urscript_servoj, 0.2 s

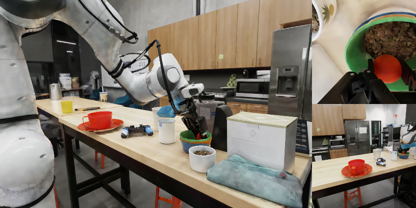R joints -19 -7 -7 -137 -28 148 34, 492 -266 48, 19 -36 -91, 63 76 -17, 44. Camera -180 -476 294, 84 51 -15, 51 -86 -4
servoj([-0.3239, -0.1175, -0.1173, -2.3942, -0.4818, 2.5771, 0.5912])
rq_move(128)

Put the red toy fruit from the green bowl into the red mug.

servoj([-0.3072, -0.1762, -0.1117, -2.3982, -0.4594, 2.5200, 0.5785])
rq_move(244)
